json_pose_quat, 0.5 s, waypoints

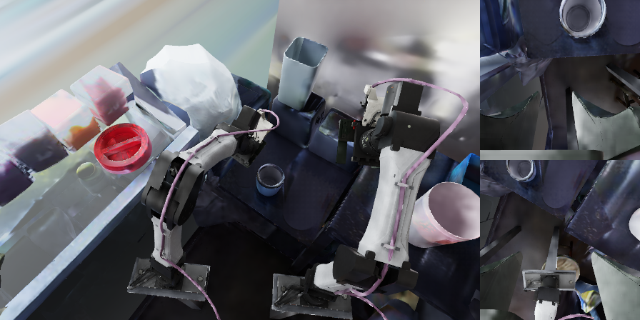R 275 -249 568, 48 0 -88, 0 -100 0, 87. L 390 32 329, 41 -25 -88, -55 -83 -3, 40. Camera -124 14 1181, 51 3 -86, 11 -99 2
{"right": {"position": [0.275, -0.249, 0.568], "rotation": [0.002, -0.970, -0.001, -0.245], "gripper": 0.087}, "left": {"position": [0.390, 0.032, 0.329], "rotation": [0.059, 0.926, -0.284, 0.241], "gripper": 0.040}}

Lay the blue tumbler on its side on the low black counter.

{"left": {"position": [0.429, -0.105, 0.156], "rotation": [0.103, 0.854, -0.383, 0.336]}}
